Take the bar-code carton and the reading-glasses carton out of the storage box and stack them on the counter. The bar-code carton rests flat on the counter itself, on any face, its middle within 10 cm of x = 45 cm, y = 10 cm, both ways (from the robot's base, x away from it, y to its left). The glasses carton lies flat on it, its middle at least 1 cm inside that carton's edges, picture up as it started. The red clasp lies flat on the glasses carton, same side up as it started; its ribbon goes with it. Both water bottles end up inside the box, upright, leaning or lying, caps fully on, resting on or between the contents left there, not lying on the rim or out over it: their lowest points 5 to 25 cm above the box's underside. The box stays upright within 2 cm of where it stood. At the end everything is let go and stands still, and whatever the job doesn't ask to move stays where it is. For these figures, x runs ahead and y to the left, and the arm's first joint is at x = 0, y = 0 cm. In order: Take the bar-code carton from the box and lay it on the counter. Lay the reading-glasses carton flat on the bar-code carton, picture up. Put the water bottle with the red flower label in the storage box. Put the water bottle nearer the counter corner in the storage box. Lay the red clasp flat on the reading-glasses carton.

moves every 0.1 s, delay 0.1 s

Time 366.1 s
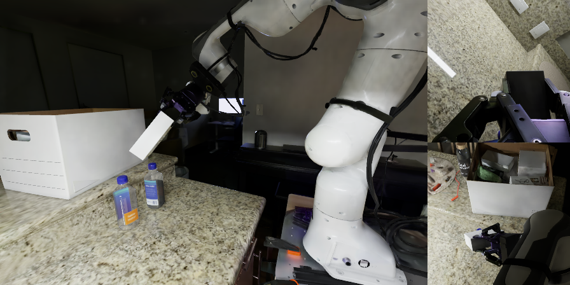C513 R469514371461543419427432498042e579442352

R523525501504493504490
R524527501505492505490
R528531501506490506490
R522524501505492504490
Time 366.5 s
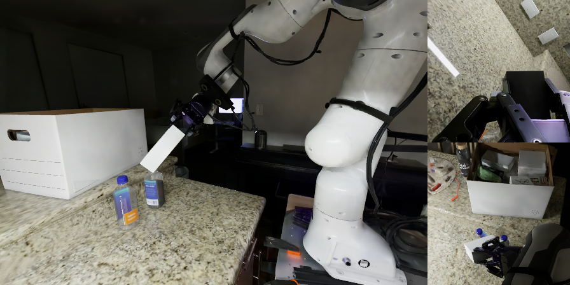C513 R477523370464543418431428492042e579442353

R522526502504492504490
R522528503505492505490
R525534503505490506490
R519527505504492504490
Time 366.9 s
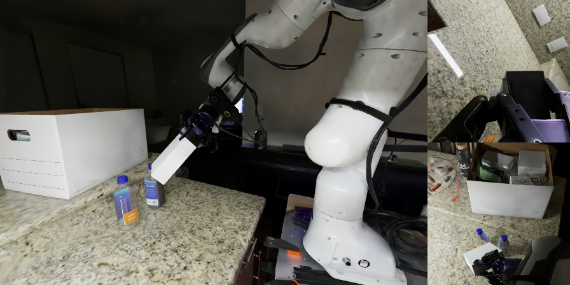C513 R484532369467544416436425486042e579442353

R516531506504493504490
R514536507505493504490
R515542507505492505490
R512547507505492504490
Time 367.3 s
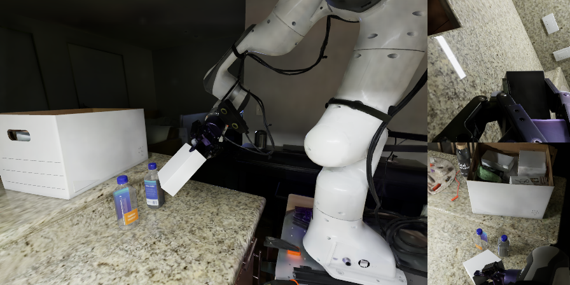C513 R491541368470543415440422481042e578442356

R508550508505493503490
R504548509504494503490
R500549508504494502490
R497551508504494502490
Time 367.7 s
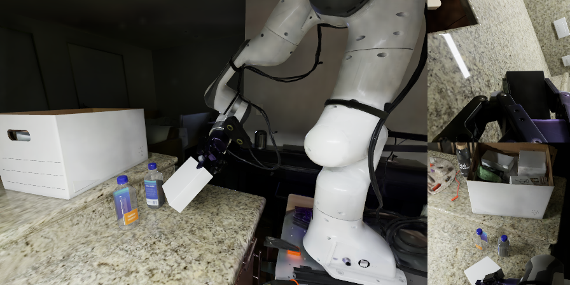C513 R494552368471544415444420478042e574443362

R495547507504494501490
R494546506504494501490
R494546505503495500490
R493543506503495500490
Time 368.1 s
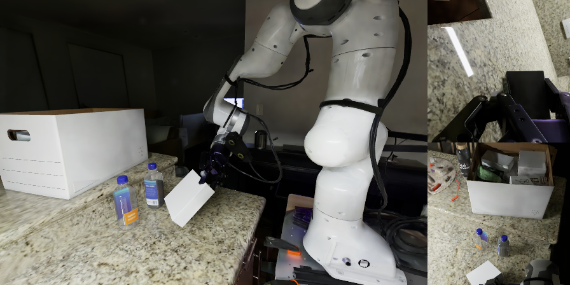C513 R495567369471544415446419477042e568445372

R492540506503495500490
R490529507503496500514
R489520507503496500508
R490519508503496500517
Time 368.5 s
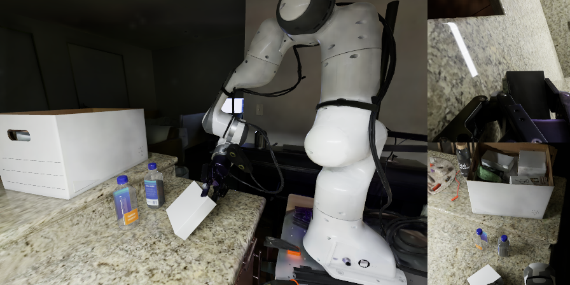C513 R496575368472543414446419477049e564448378

R491523509504496500509
R493530510504496500515
R495535510503496499508
R496538510503496499515
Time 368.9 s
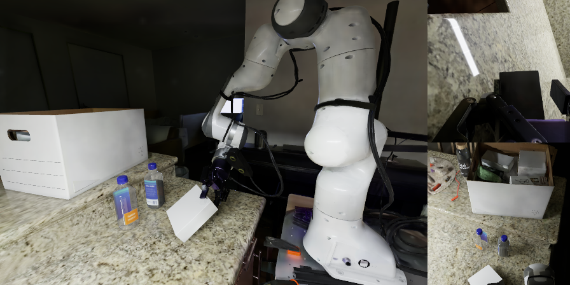C513 R496580369472544415446419476068e562450382

R497540511503496499508
R503531520503496500508
R509522529503496500500
R515511537503497500500
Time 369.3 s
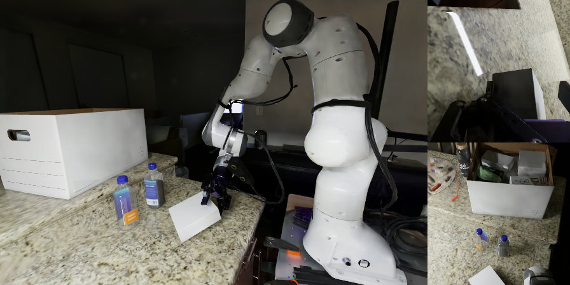C513 R498587370472544415446419476076e559453387

R518503542503497500500
R516483537502497500500
R512466530501496500500
R509451523502496499500
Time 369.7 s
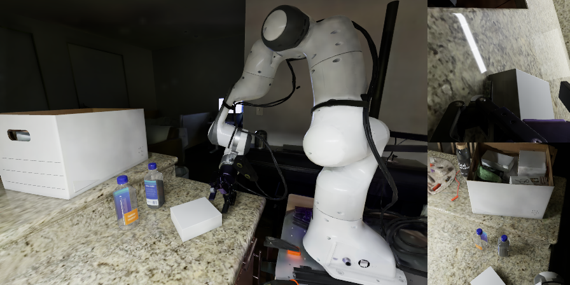C513 R504585379471544415447419476077e562452388

R507442519503496498500
R505455514504496497500
R504472511504497497500
R503488507503497496500
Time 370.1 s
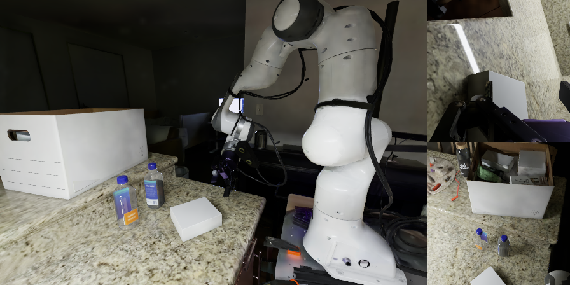C513 R505571383471544415449418475077e567449382

R504498504502497496500
R504501504501497496500
R503501505501497496500
R503501506502497497500
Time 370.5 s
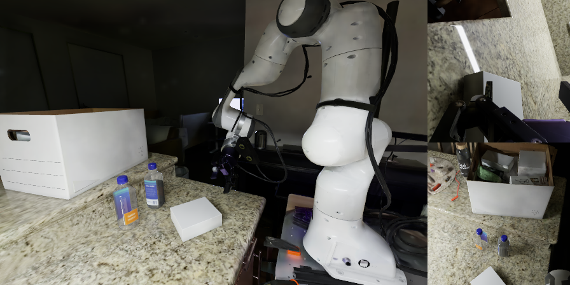C513 R505571383471544415448418475077e568447380

R502501506502497497500
R502501506502497497500
R502501506502497497500
R502501506502497497500
R502501506502497497500
R501500506501498497500
R499500506501498498500
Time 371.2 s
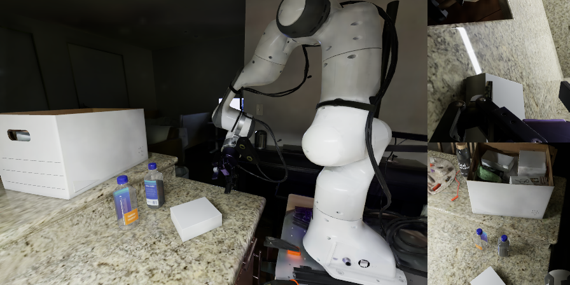C513 R507571383473545415447419473077e568447380

R498500504
R498500503
R498500502
R498500502
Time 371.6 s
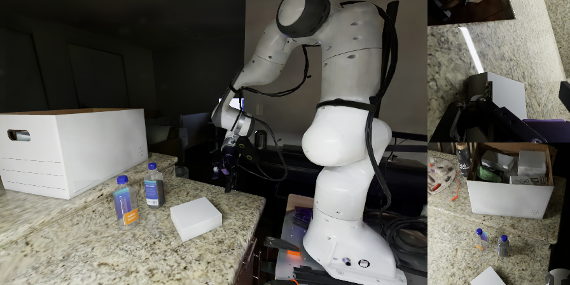C513 R507571384474546415447420473077e568447380

R498500502
R498500502
R498500501
R498500500
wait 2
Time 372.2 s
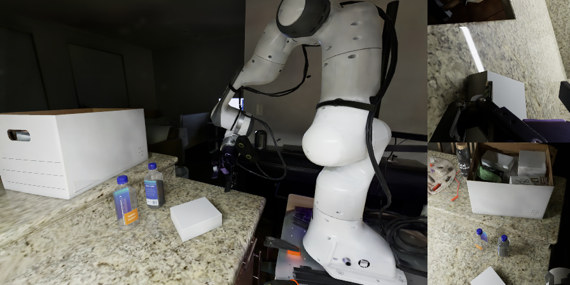C513 R506571384475546415447420472077e568447380

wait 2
R494484502504499501500
R488467503509497503500
R481447505515496504488
R477432504520495505488
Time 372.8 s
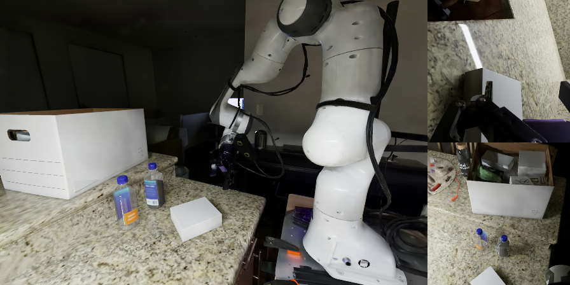C513 R504567385475548416448420470076e569447377

R474424503524494506483
R472423502525494506493
R468428503526494506486
R464434504525494507492
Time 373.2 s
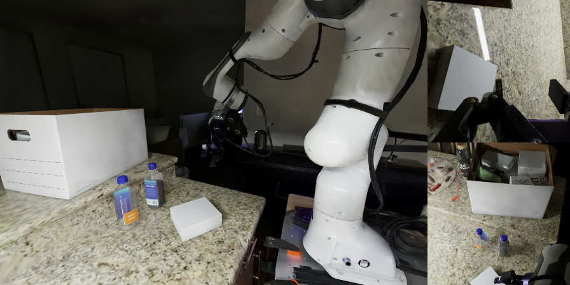C513 R493543388477565427457426448057e577443360

R458442507524494507484
R452448510523494507490
R444455515523495507486
R438459517523495507493
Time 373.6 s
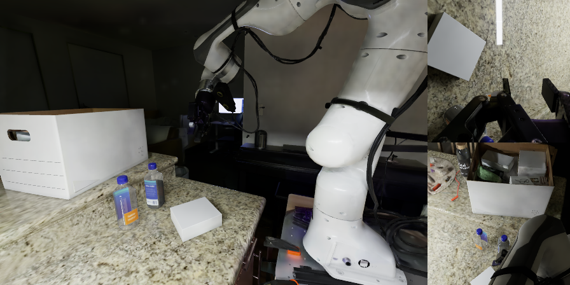C513 R481525389477578442465438430041e581442351

R434462518522495507487
R431463519522495507493
R428463519521494507488
R426463520520494507493
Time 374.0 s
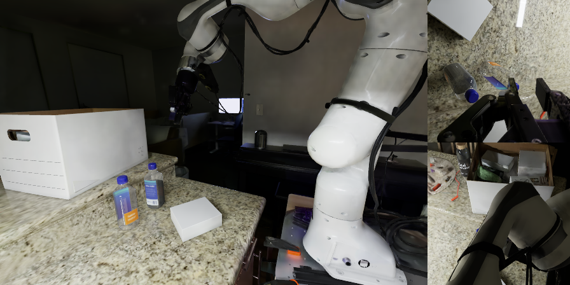C513 R464512393475588460473454416026e578442353

R424463520520494507488
R423462520519494508493
R428467518517494507488
R434471515514495507493
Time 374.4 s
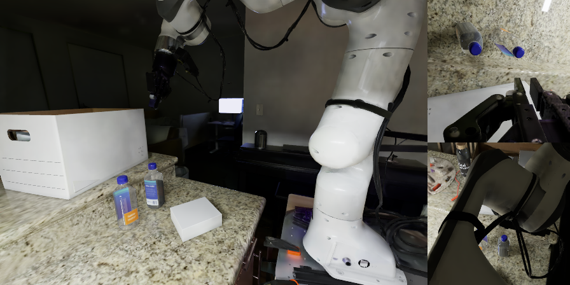C513 R446501398473594477480472406012e571443359

R439475514512495507495
R454484510508496506500
R453488510507496505500
R450491510508496505500
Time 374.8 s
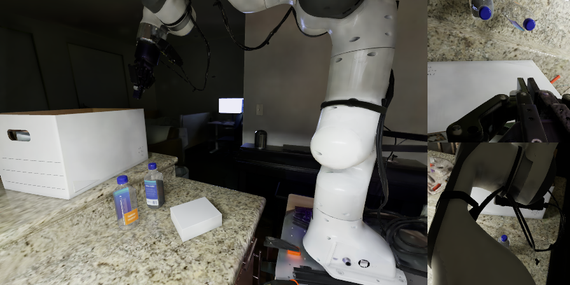C513 R434495402471595487484482403007e563446365

R445491510508496506500
R440496509507496506493
R438500509506497506493
R440503509505497505495
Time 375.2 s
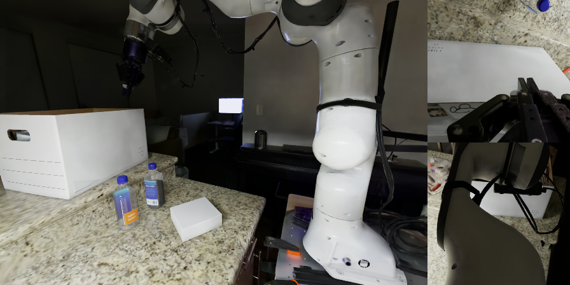C513 R422494406469595495487491401000e554450371

R440508509503497505500
R443511509502497505500
R447512508501497504500
R459508506500498504500
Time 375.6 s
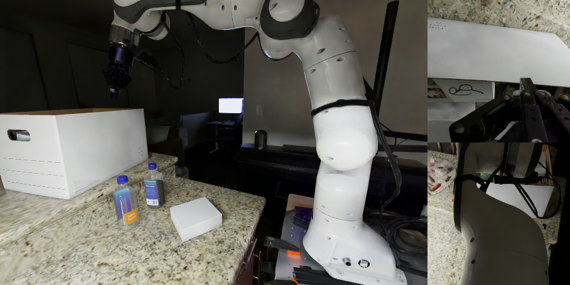C513 R409497409468595499488495401000e544456377

R464506504500498504500
R470504503500498503500
R473503502500498503500
R477503501500498502500
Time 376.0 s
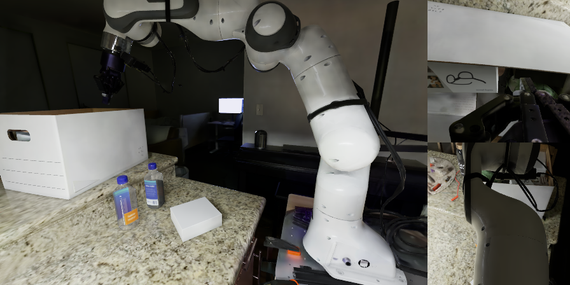C513 R401500411466594500489496401000e537462380

R480503500
R483503500
R484502500
R485502500
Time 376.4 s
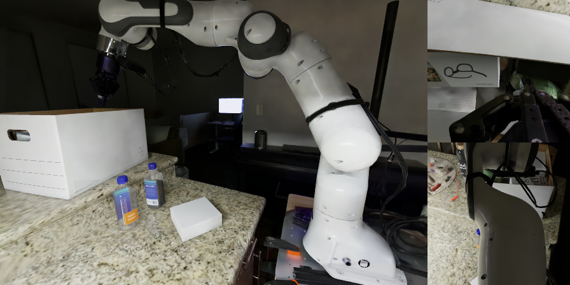C513 R397502412466594500489496401000e533466381

R485502500500498502500
R487502499
R490501498
R493499497
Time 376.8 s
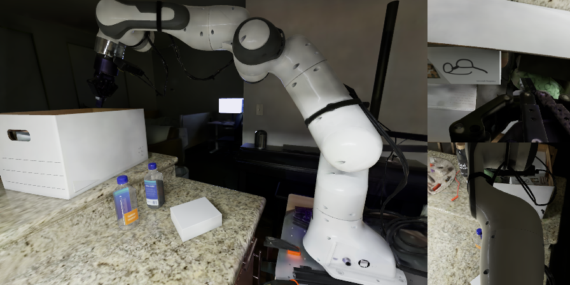C513 R394503412465594500489496401000e530469381

R494498497
R495498497
R495498498
R495499498
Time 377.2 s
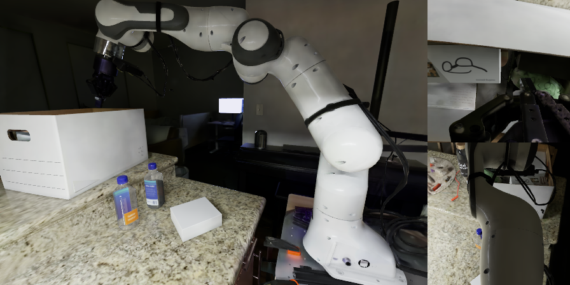C513 R394503412465594501489496401000e530470381

R495499498
R496499497
R496499497
R496499497
R496499497
R496499497
R496499497
R496499497
R497500498
R498500499
hold
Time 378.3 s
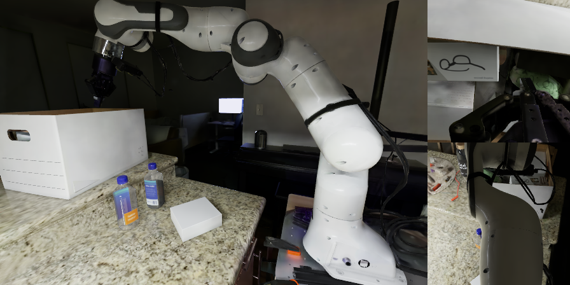C513 R393502412464593500490496401000e529470381

hold
hold
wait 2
R497511503500498498500
R495523505499498497500
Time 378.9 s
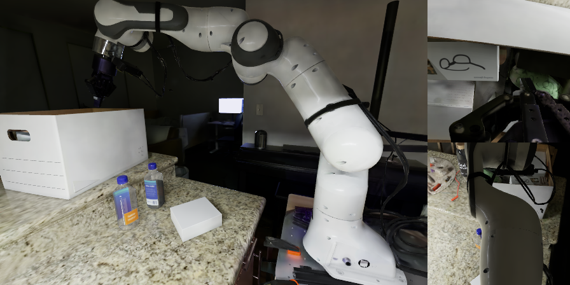C513 R393503412464593500491497400000e528471381

R494532506499498496500
R493537507499498495500
R494535505500499496500
R494532504
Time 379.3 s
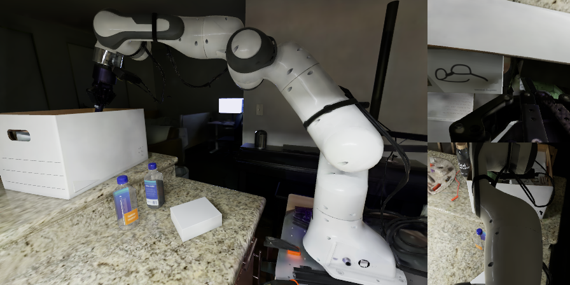C513 R391513413468595498493495400000e526475383

R496521502
R497510502
R498503502
R499500502
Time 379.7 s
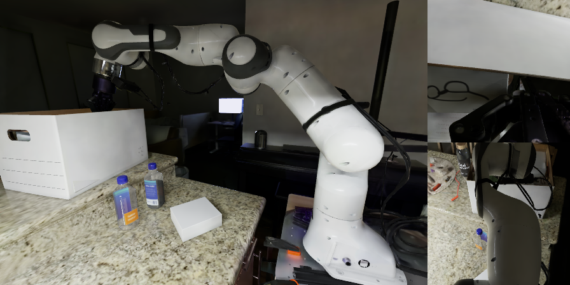C513 R391519413470595497493495400000e524477383

R499500502
R499500502
R500501508
R500501513501500502500
R500501518501500503500
R500500520501500503500
R500500520501501503500
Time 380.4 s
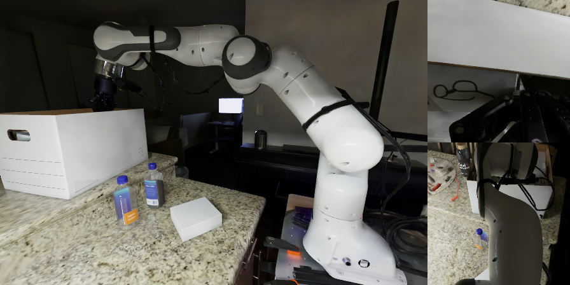C513 R391519417469595498493496400000e524477384

R500500518500501503500
R499499514500501504500
R499498514500501504500
R500496516500501504500
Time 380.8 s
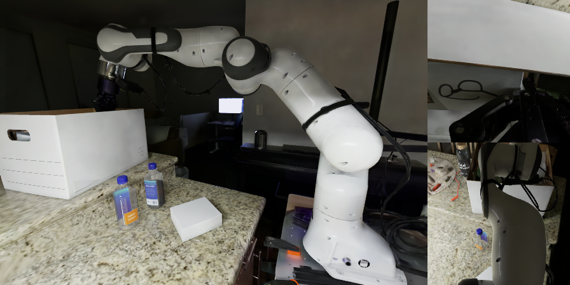C513 R390519419467594498493496400000e524478385

R502495517500502503500
R502493517501502503500
R501490518501503504500
R500486519501504505500
